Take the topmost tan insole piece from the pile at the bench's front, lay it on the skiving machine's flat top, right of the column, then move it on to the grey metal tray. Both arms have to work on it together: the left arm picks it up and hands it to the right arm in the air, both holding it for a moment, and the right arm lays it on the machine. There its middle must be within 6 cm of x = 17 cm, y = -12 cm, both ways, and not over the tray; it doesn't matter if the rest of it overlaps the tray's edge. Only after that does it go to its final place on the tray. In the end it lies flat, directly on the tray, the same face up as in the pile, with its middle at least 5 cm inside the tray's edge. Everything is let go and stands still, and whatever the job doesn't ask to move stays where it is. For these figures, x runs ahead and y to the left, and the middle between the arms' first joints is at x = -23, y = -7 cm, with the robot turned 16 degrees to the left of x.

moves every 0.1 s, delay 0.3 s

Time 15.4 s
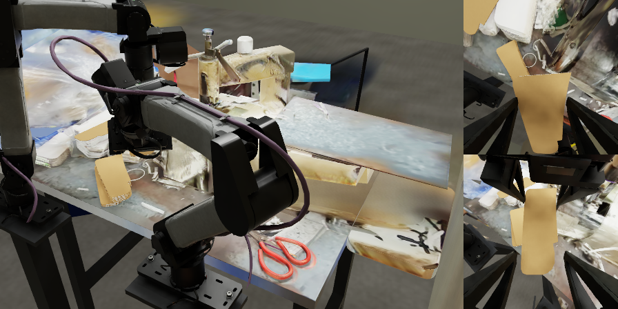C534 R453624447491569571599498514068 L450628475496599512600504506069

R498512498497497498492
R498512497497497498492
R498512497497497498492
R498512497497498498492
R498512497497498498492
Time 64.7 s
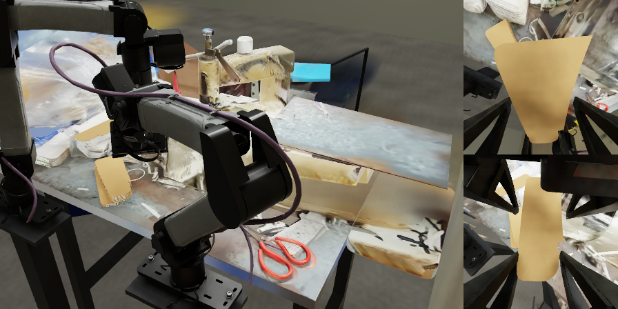C534 R452628450491570571599497515056 L450629468499600500600501505089

R527509483497513500500 L479478506511507500500
R528510483497514499500 L481485506510507501500
R536516479495518498500 L479486508512508501500
R541522476493521496500 L477487508514509502500
R536523478493518496500 L481490507512508502500
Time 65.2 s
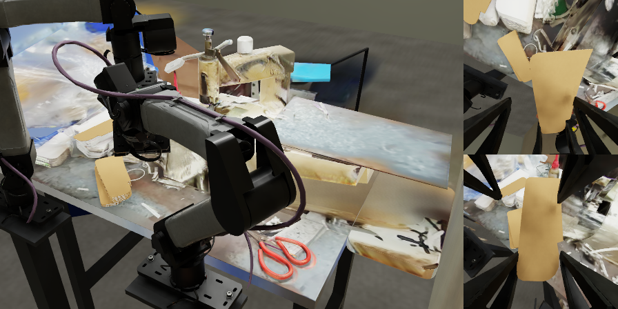C534 R455626448494568573600499510056 L446620469502600507600498503089

R539524479493520495500 L479487508514509501500
R542522480493523495500 L477486510516510501500
R550522486493524495500 L482490508512508501500
R555522492493524496500 L490492507508506501500
R551520495494521497500 L497497505504503502500
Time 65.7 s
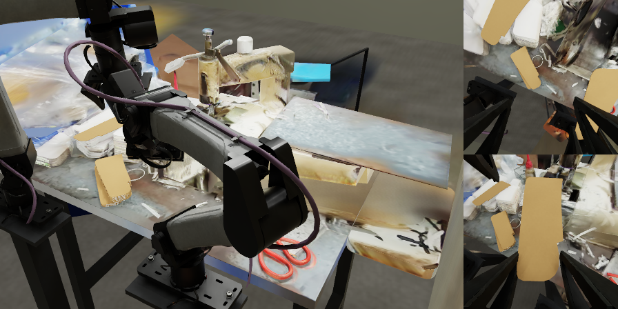C534 R466626443508567573599500489056 L439616472503598522600498494089

R539519505494513498500 L500500503503503502500
R527520517494506499500 L500501502502502502500
R524520526494504501500 L500501501501502502500
R515521531495498501500 L501501501
R506519532496494502500
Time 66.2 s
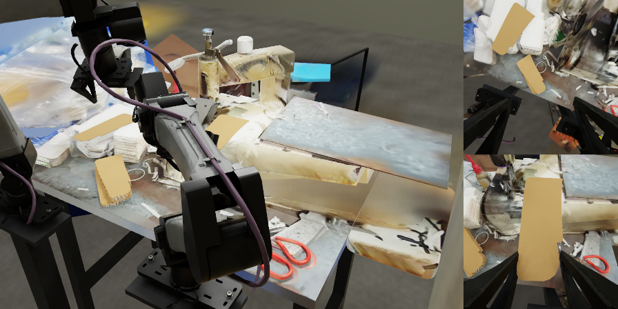C534 R486628443534567565590496457056 L435613473504595530599499490089

R500517529498491503500
R498515525499491503500
R498514520499493503500
R498513515499494503500
R496515510498495503500
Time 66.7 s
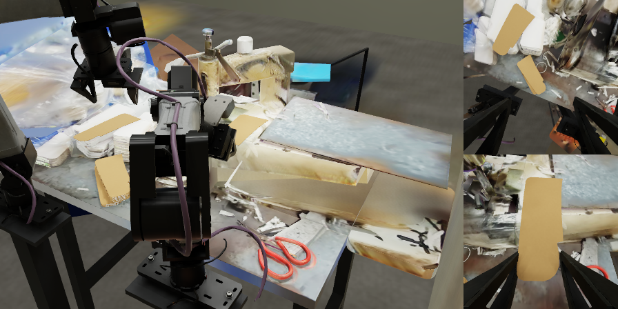C534 R495632454538570561588492453056 L435613473504595530599499490089

R496516507498496504500
R496518505498497504500
R497520503497498504500
R497523502496498504500
R496522500496498503500
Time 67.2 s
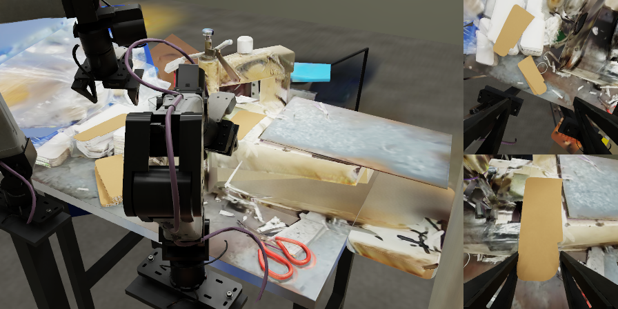C534 R496633460536569563590493456056 L435614474503595530599501488089

R496519498497498503528
R496516497497498503528
R496515496496498503516
R496516495496498503500
R496516495496498503500
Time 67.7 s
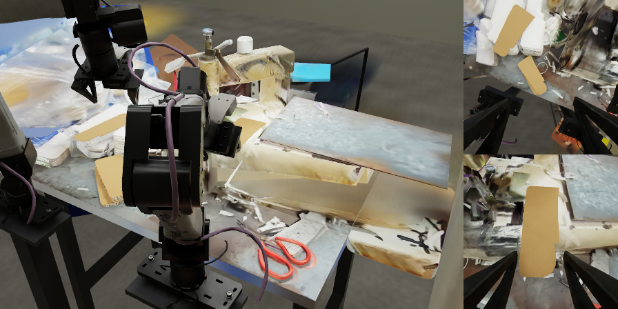C534 R496635462536568563590493456074 L435614474503595530599501488089

R496516494495498504500
R496517494495498504500
R496517494495498504500
R496517494495498503500
R496517494495498503500
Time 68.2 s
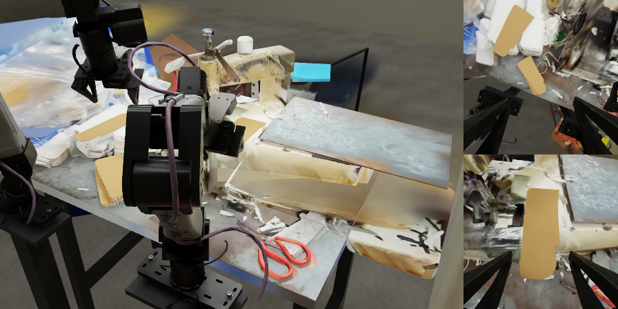C534 R496635463536568564590494456083 L435614474503595530599500488089

R496517494495498503500
R496517494495498503500
R496517494495498504500
R497515494496499503500
R497510496497499502500
R498507497498499502500
R498506497
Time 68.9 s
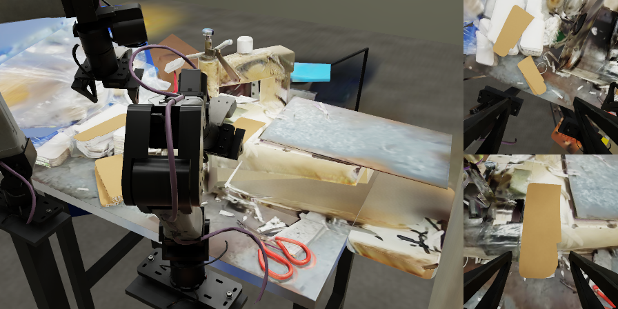C534 R496637462535569563590494457083 L435614474503595530599500488089

R498506497
R498506497
R498506497
R499506497
R499506497
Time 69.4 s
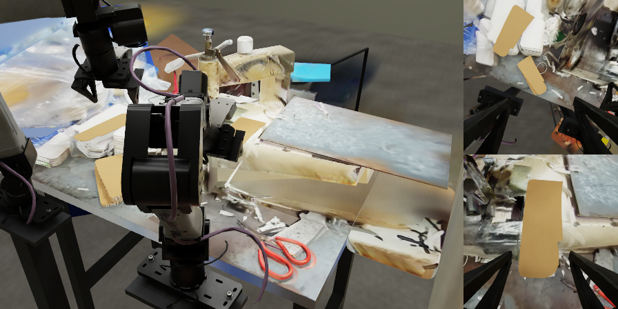C534 R495638462534570563590494458083 L435614474503595530599500488089

R499506497
R499506497
R499506497
R499505498
R499504498
R499502497498500501495
R499500497498500501495
R499500498498500501492
R499500498499500501492
R499499499499500501492
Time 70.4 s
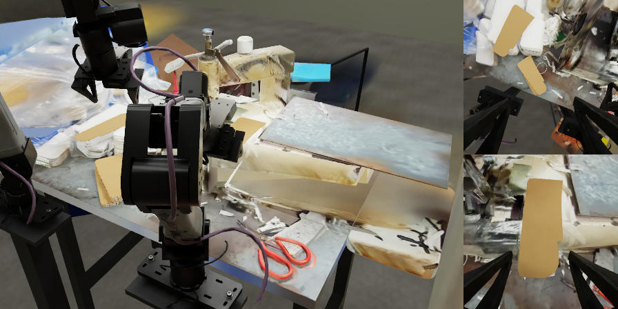C534 R495638462533570563591494458080 L435614474503595530599500488089

R499499499499500501492
R500499499499500500492
R500499499500500500492
R500499499500500500492
R500499499499500500492
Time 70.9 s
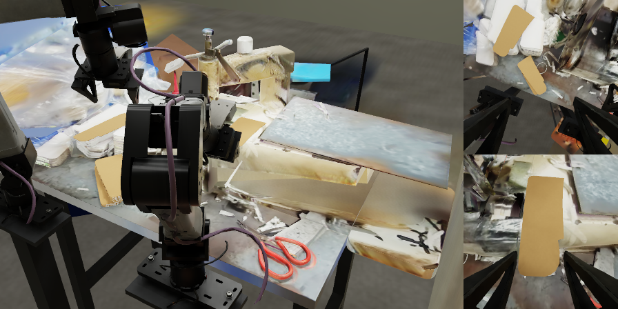C534 R495638461533571562591494458066 L435614474503595530599500488089

R500499499499500500492
R500499499500500500492
R500499499500500500495
R500499499499500500495
R502476499500500500506
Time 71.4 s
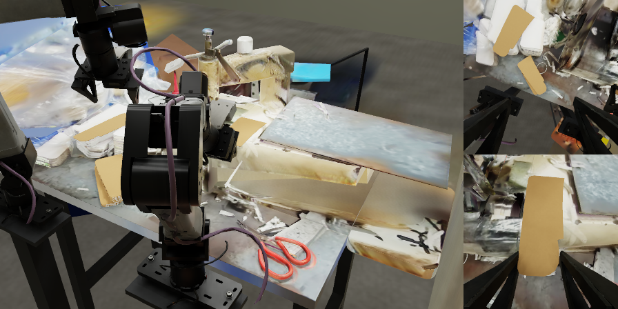C534 R495638461533571562591494458055 L435614474503595530599500488089

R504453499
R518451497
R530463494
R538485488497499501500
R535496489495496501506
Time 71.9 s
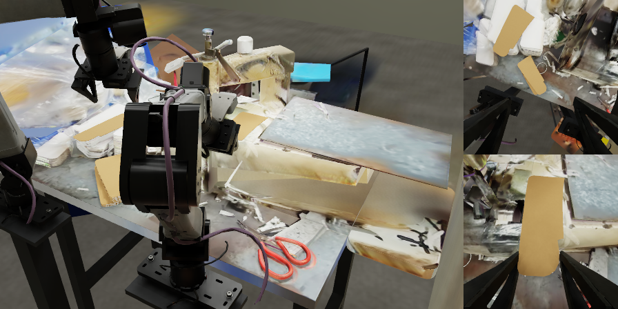C534 R496631462533571562590495458055 L435614474503595530599500488089

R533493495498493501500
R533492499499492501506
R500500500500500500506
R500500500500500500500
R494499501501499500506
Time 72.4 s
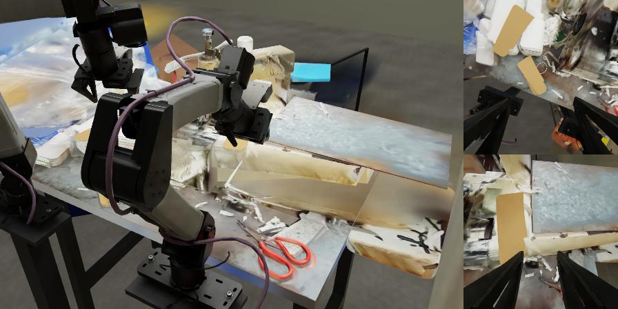C534 R515626457537572558587494451048 L435614474503595530599500488089

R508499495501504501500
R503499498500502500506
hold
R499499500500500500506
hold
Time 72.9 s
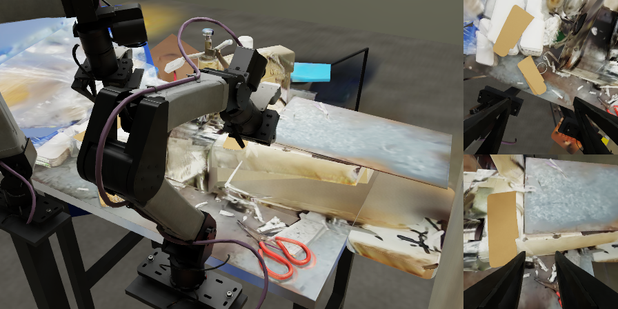C534 R517626456537573557587494451042 L435614474503595530599500488089

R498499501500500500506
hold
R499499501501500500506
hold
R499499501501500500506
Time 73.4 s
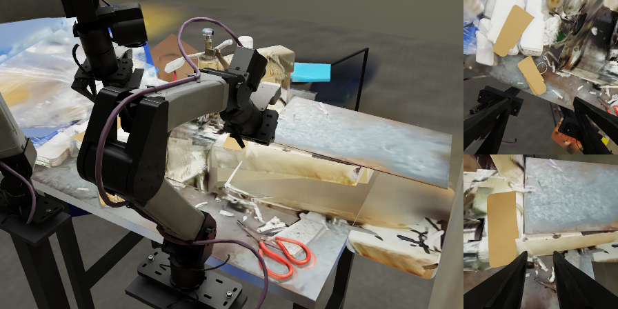C534 R517626456537573557587494451036 L435614474503595530599500488089

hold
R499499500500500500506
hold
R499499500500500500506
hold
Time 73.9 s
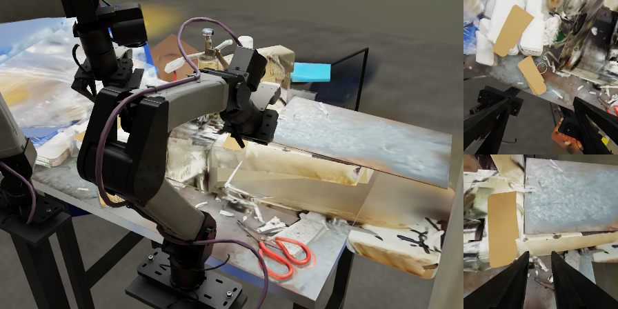C534 R517626456537573557587494451031 L435614474503595530599500488089

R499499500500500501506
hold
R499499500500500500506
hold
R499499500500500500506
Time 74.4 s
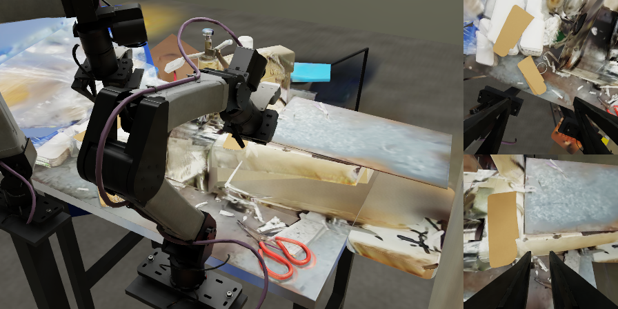C534 R517626456537573557587494451025 L435614474503595530599500488089

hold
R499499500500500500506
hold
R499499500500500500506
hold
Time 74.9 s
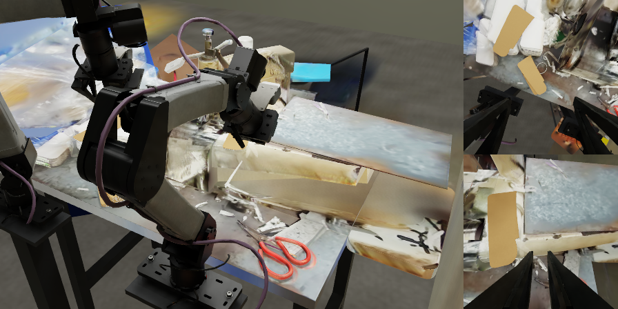C534 R517626456537573557587494451020 L435614474503595530599500488089

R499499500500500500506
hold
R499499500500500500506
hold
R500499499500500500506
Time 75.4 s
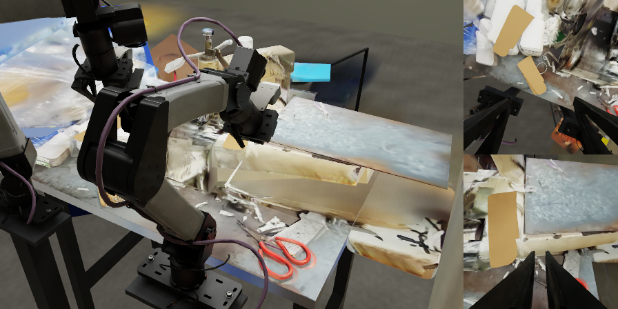C534 R517626456537573557587494451014 L435614474503595530599500488089

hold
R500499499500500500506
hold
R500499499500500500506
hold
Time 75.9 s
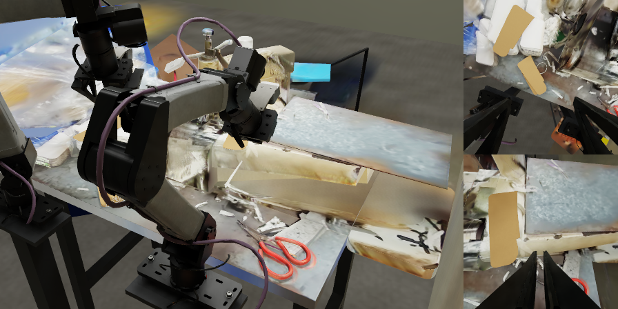C534 R517626457537573558587494451009 L435614474503595530599500488089

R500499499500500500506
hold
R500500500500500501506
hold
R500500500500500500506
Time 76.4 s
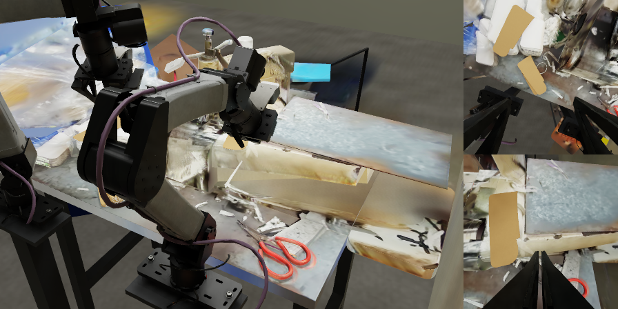C534 R517626456537573558587494451003 L435614474503595530599500488089

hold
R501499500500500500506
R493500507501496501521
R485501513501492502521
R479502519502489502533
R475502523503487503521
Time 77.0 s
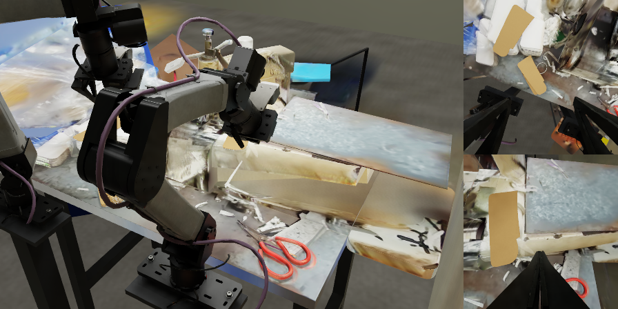C534 R517626456537573558587494451004 L435614474503595530599500488089

R476503523503486503532
R478503522503486502522
R484503517503489502512
R488507514502492501510
R491511511502495501510
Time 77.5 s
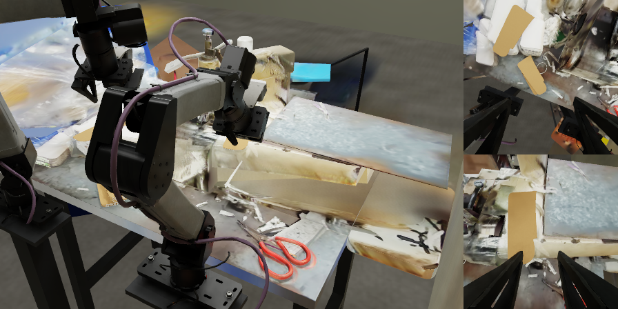C534 R509627462528573563593497463056 L435614474503595530599500488089

R492515509501495501505
R493514508501496501500
R495511508501497501500
R495510509501497501500
R494511508501497501500
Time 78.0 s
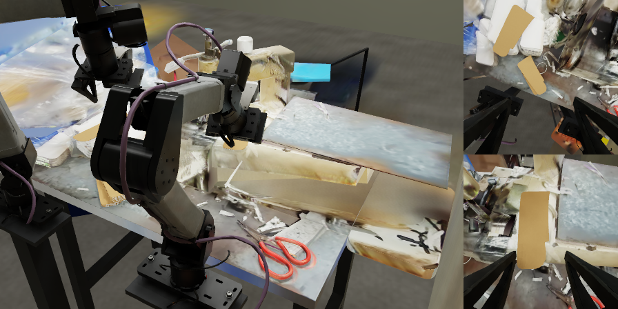C534 R506630465522572565595498469071 L435614474503595530599500488089

R494511507501497501500
R495509506501497501500
R497506506
R497504505
R497504504
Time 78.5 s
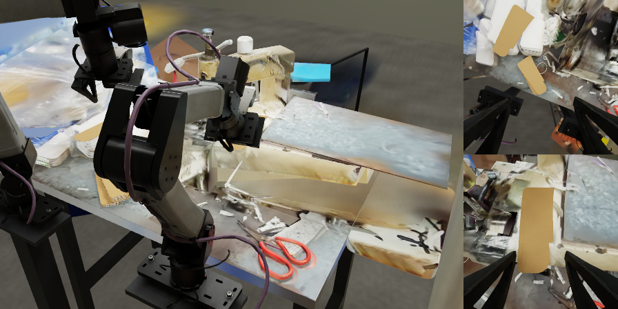C534 R505633466521572566596498471071 L435614474503595530599500488089

R497505504
R497505504
R497505503
R497505503
R497505503
R497505503
R497505503
R497505503
R497504503
R498503502
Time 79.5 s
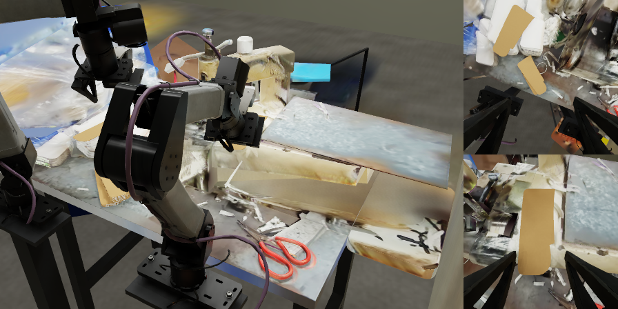C534 R505633466521571567596499472071 L435614474503595530599500488089

R499501502
hold
hold
hold
R498501500
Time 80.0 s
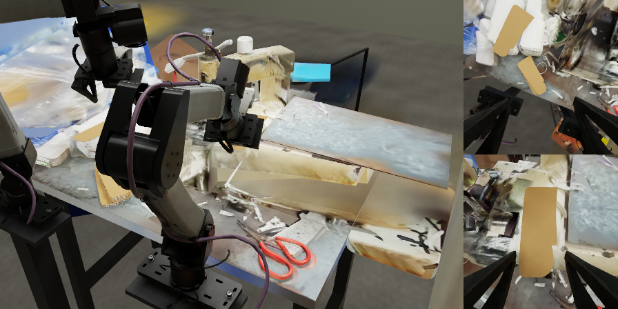C534 R504634467519572567596500473071 L435614474503595530599500488089

R497502501
R497505501
R499506500
R501507500
R501506500
R500500500500500500500
R500500500
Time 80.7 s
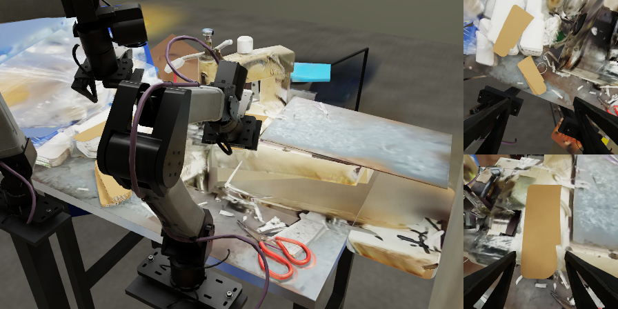C534 R503635467518572567597500474071 L435614474503595530599500488089

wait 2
R500502499
R500504499
R500504499500500500495
R500504499499500500495
R500504498499500500492
R499504498499500500492
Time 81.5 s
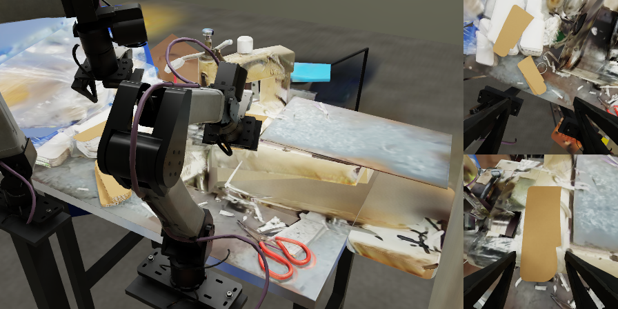C534 R503635468519571568597499474070 L435614474503595530599500488089

R499504498499500500492
R500504498499500500492
R500504497499500500492
R500504497498500500492
R500504497498501500495
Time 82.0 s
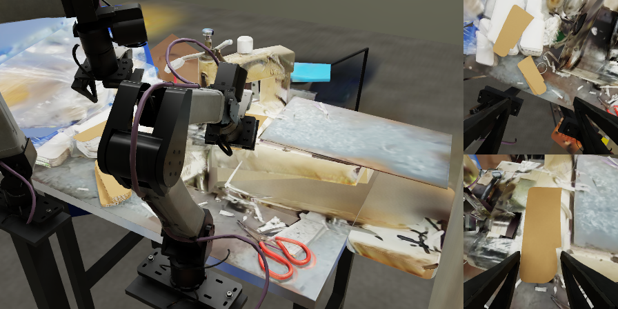C534 R503635468519570569597500474057 L435614474503595530599500488089

R500504497498501500495
R500504497498501500506
R500504497
R500504497
R501504497
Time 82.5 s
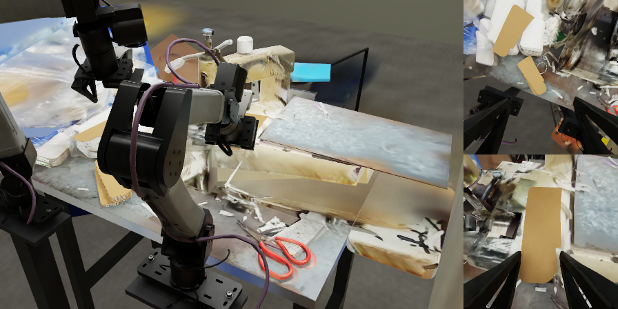C534 R503635469518570569597500475056 L435614474503595530599500488089

R501503497
R500503497
R500503497
R500503497
R500504497
R500504497
R500503497
R500503497
R500504497
R500504497
R500503497
R500503497
R500504497
R500503497
R500504497
R500503497
R500503497
R500503497
R500503497
R500503497
R500503497
R501490497
R503476497
R515468495
R528462495501502500500
R540470495503503499500
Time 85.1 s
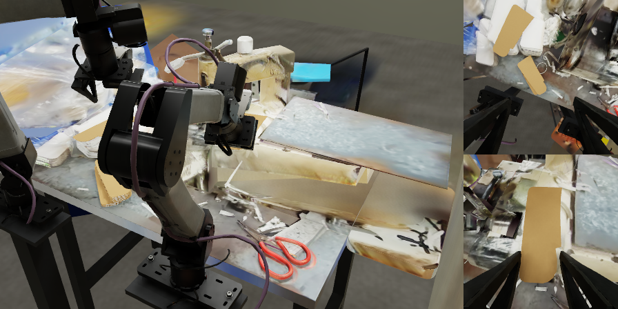C534 R503635468518571568597499475056 L435614474503595530599500488089

R540480496503501500500
R534487498503498500500
R535486500505497499500
R537481503507497498500
R537479504507497497500
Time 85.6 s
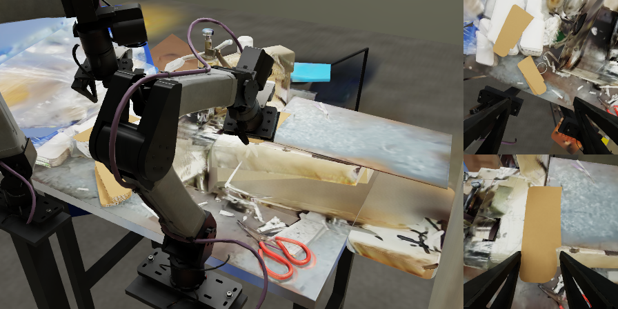C534 R516629463523575562594499466056 L435614474503595530599500488089

R539479505507497496500
R540480504507497496500
R539481503507498496500
R541481503507498496500
R542480503507498496500
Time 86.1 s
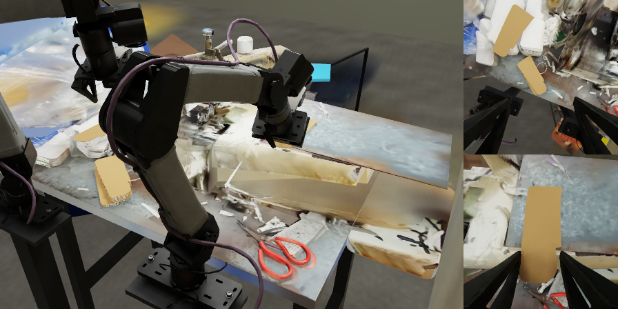C534 R531629459524576560592501462056 L435614474503595530599500488089

R541480503507498495500
R542482501506498495500
R543484501506498495500
R542484501506499496500
R543487500506498496500
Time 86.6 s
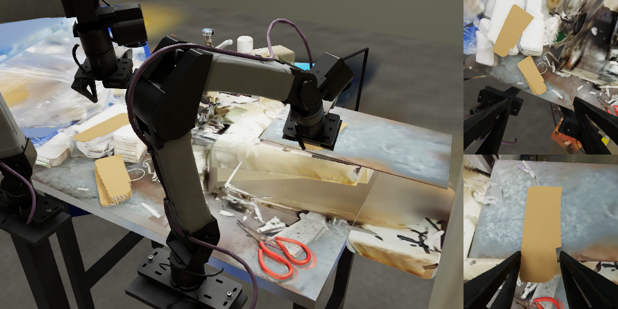C534 R547629456526576559591502458056 L435614474503595530599500488089

R544488500506497496500
R542489500506496495500
R539491501506496495500
R533492502506495495500
R530492503506495495500
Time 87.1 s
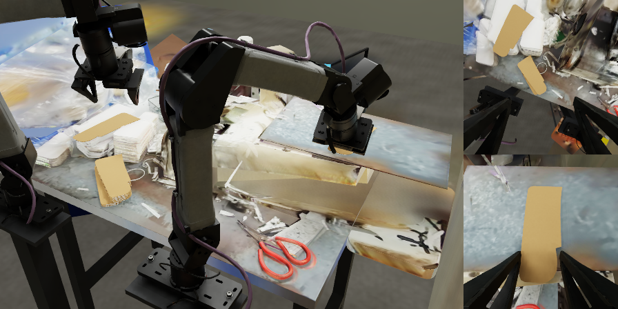C534 R563630453528576559589502455056 L435614474503595530599500488089

R526491502506496495500
R523491502505496496500
R517490503505497496500
R514492504505497496500
R510494504505497496500
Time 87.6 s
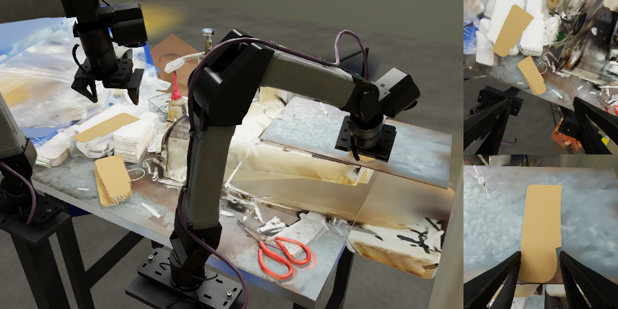C534 R573633452527575560590502456056 L435614474503595530599500488089

R510497504505498496500
R511499503505498496500
R510502503505498497500
R510503502504498497500
R508502502504498498500
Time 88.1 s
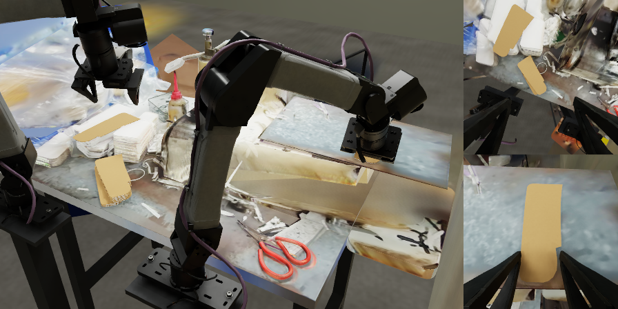C534 R575633452528575560590501457056 L435614474503595530599500488089

R507500502504498498500
R505500501504498498500
R505500501504498498500
R505500501503498499500
R504500501503499499500
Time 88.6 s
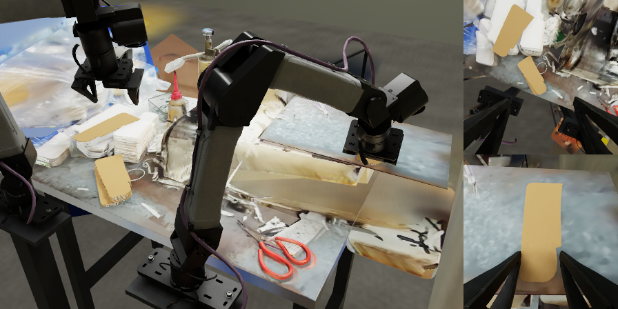C534 R577634452528574561590500457056 L435614474503595530599500488089

R504500501503499499500
R504500501503499499500
R504500501503499499500
R504500501503499499500
R504500501
R503500501
R502500501
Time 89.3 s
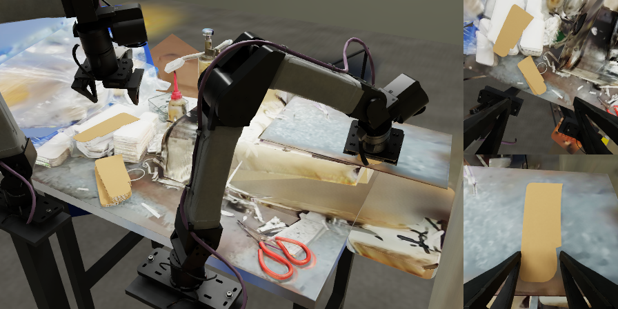C534 R577634452529573562591500458056 L435614474503595530599500488089

hold
hold
R501500500501499500524
R501500500500499500524
R500500500500499500515
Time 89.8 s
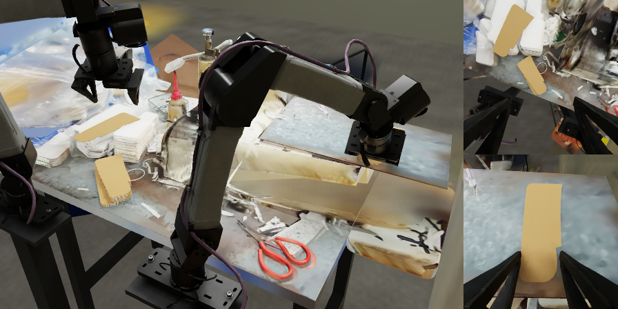C534 R578634452529572563591500458056 L435614474503595530599500488089

hold
hold
hold
R497477492
R493454485
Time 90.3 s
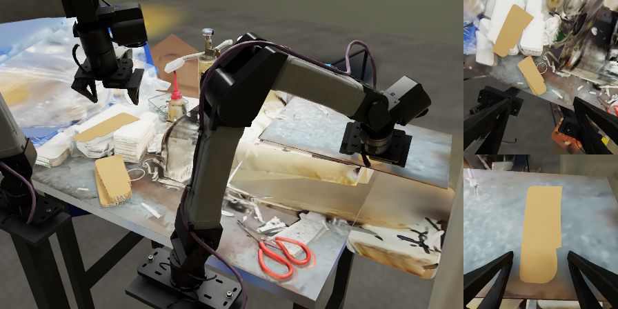C534 R578634453529571564591500459079 L435614474503595530599500488089

R487435474500500500510
R481422467501500498510
R479437476502499497505
R481458488501498498500
R485480498501497500500
R489489502501497500500
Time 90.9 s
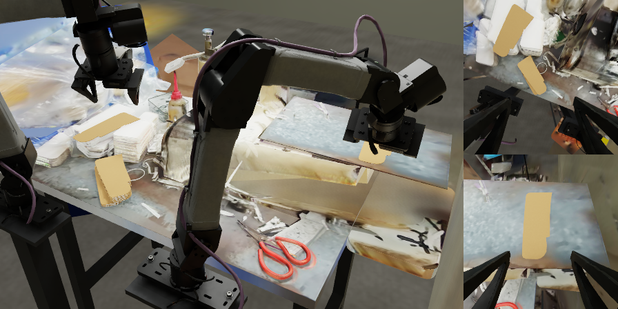C534 R578621444529573562590501456088 L435614474503595530599500488089

R493487503501498499500
R495486503501498498500
R496486503502498497500
R497485504502498497500
R498484504502499496500
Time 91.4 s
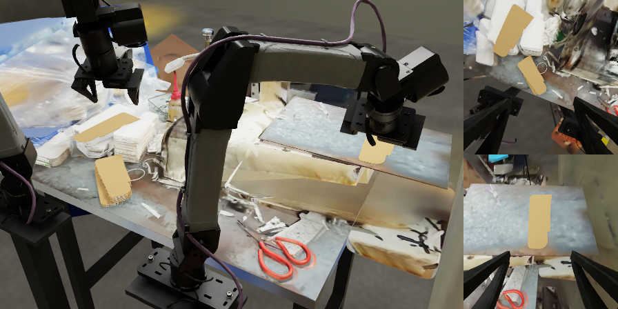C534 R575617441528573562590503457088 L435614474503595530599500488089

R498485503502499496500
R498485503502499496500
R498485503502499496500
R498485503502499497500
R498485504502499496500
R498485503502499496500
R498485503501499496500
R498485503501499497500
R498485503501499496500
R498485503501499496500
R498486503501499496500
R498486503501499496500
R498486503501499496500
R498486503501499496500
R498486503501499497500
R499486503501499497500
R499487502501499497500
R498490501
R497492500
R497492500
